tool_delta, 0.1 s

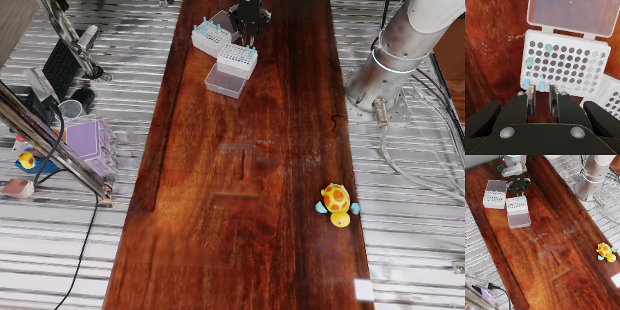R 48 591 708, 0 100 0, -97 0 23, 16. Camera 691, 0 89 45, 100 0 0

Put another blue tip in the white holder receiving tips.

R500497506501500500501
